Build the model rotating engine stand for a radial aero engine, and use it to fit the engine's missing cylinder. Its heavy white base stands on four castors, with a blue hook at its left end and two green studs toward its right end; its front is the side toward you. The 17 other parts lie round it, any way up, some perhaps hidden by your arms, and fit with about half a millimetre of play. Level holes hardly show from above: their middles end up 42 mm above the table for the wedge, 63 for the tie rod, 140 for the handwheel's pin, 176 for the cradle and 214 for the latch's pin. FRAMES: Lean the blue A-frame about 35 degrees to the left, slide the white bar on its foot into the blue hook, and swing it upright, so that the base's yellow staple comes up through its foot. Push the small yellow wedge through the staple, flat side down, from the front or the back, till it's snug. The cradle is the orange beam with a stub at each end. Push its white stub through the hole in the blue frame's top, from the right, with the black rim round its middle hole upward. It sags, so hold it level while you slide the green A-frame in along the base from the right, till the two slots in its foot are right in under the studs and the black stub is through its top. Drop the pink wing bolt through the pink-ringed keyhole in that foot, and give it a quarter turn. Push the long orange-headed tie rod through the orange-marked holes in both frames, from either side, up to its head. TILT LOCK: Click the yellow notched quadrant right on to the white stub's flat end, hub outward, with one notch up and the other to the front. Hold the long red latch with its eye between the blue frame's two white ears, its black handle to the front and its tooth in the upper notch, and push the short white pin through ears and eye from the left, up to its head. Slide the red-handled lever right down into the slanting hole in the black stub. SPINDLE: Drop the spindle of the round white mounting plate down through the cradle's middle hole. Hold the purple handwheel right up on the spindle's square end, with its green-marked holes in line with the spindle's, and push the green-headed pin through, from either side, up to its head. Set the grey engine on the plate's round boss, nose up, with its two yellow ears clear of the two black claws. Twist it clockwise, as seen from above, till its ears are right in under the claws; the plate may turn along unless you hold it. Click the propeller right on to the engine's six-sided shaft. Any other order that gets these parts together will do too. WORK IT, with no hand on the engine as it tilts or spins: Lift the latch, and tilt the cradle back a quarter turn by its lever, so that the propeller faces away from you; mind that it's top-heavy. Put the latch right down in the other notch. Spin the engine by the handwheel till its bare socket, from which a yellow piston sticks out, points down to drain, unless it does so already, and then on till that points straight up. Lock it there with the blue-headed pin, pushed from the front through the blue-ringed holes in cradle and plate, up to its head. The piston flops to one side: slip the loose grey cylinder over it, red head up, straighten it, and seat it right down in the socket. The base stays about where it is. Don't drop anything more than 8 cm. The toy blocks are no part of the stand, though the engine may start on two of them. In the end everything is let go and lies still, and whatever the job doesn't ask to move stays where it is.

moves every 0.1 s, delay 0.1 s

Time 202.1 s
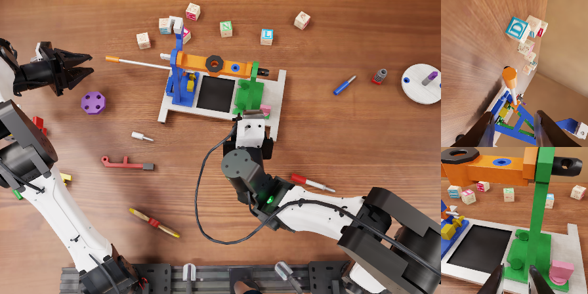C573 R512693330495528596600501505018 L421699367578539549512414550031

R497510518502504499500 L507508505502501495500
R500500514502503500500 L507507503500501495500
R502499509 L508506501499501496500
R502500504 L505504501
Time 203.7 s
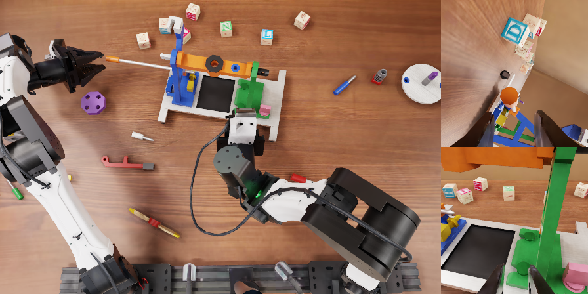C573 R511695334498526596600500502018 L428704371581534548508413548031

L508504503
L508504503
L508501503
L507499502
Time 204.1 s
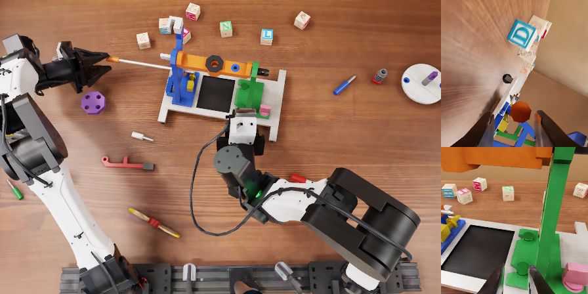C573 R511695334498526597600500502018 L430707373581534548507413549031

L506497502
L505496504
L505496504
L504495502
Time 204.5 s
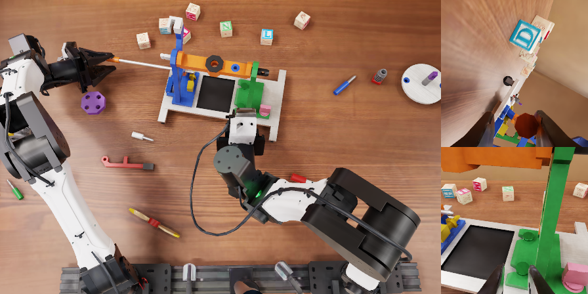C573 R511695334498526597600500502018 L432708374581534548507413550031

L502495500
L500493500
L499492501
L499492501
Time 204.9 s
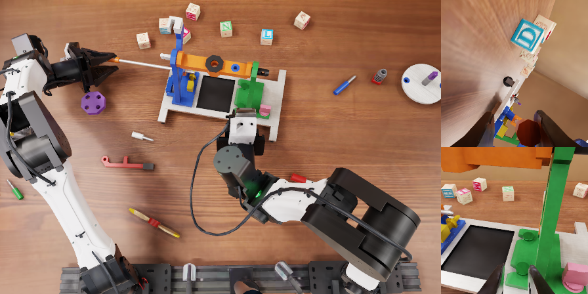C573 R511695334498526597600500502018 L433709374581534547506414551031

L499493501
L499493501
L499493501
L499493501
L499496501
hold
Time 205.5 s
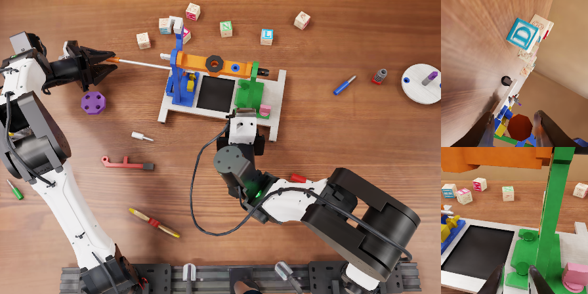C573 R511695334498526597600500502018 L433707374581534548507414550031

hold
hold
L501500500500500500473
L501499500501501499473
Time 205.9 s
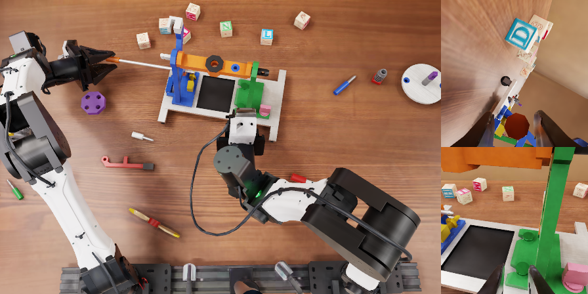C573 R511695334498526597600500502018 L433707374581535548507414550015

L501499500501501499490
L501499500501501499491
L501498501501501499491
L501499501501501499491
L501498501
hold
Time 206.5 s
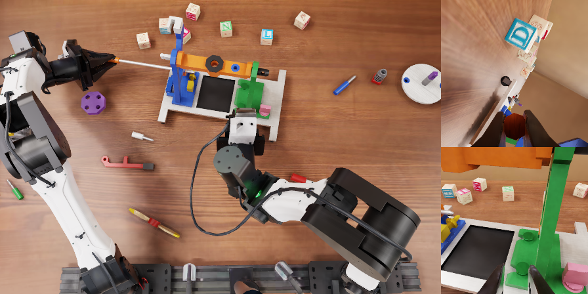C573 R511695334498526597600500502018 L433707374581535548508414550014

hold
hold
hold
hold
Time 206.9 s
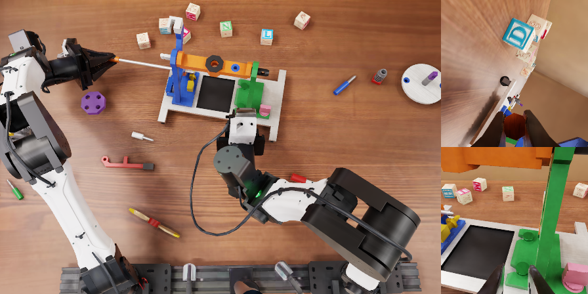C573 R511695334498526597600500502018 L433706374581535548509413549014

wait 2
L498502500500499499490
L497502500499499500490
L496502499
L495502499499498501490
L495502500
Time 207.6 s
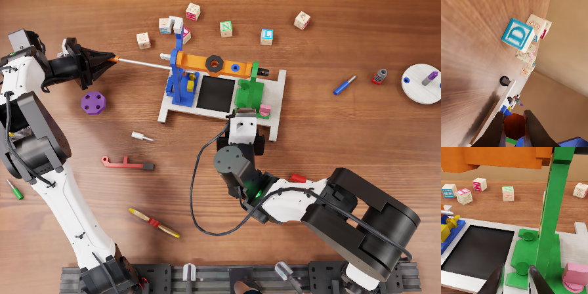C573 R511695334498526597600500502018 L433706374581535548509413549014

L495502498
L495502498
L495503498
L495503498
L496503498
L497503498
L497502498
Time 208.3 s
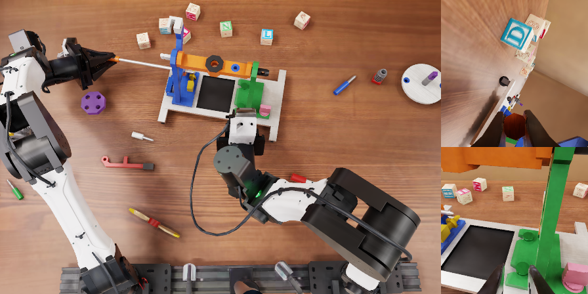C573 R511695334498526597600500502018 L433707374581534548508413549014

L497500499
L497500500
L497499500
L497499500
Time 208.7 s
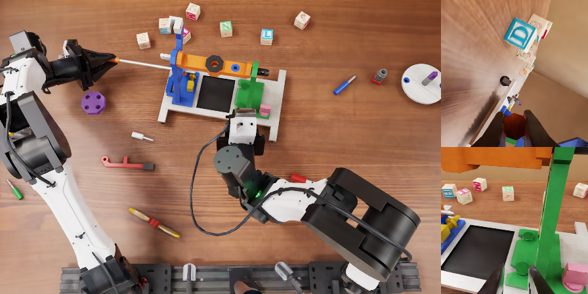C573 R511695334498526597600500502018 L433707374581535548508414550014

L497499500
L497499500
L497499500
L498500500
L498500500
L498500500
hold
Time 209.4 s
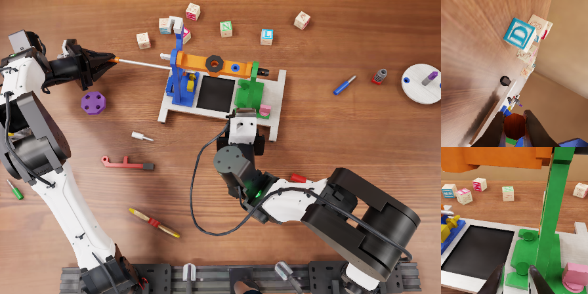C573 R511695334498526597600500502018 L433706374580535548508414550014

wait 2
L503500500500501500490
L507499500501502499490
L509499500
L511499499
L514500499
L516501498
L516502498498502499490
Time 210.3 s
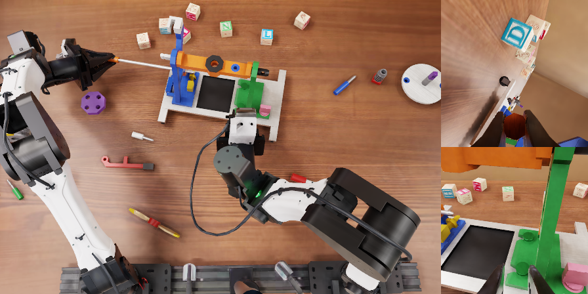C573 R511695334498526597600500502018 L433706374579535550509413548014

L519503498497502499490
L521503498498502499490
L521504498498502499490
L521505498497503498490
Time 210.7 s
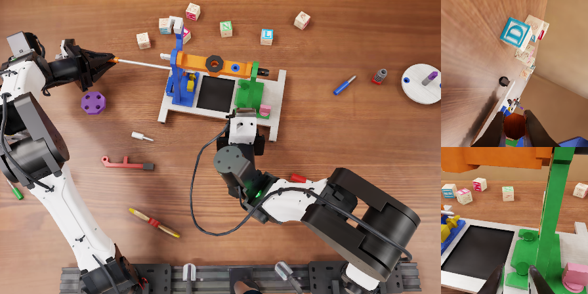C573 R511695334498526597600500502018 L433705373578536551509412547014

L521505499496503497490
L521505499497504497490
L521505499497504498490
L521505500497504498490
L520504499497504498490
L519504499497503498490
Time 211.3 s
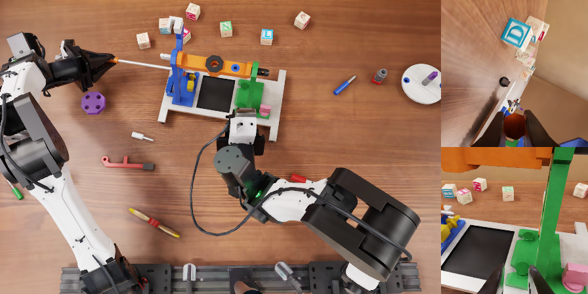C573 R511695334498526597600500502018 L433705373578536551509413548014

L518503500499504498490
L519503499498504498490
L519503500499504498490
L518503500499504498490
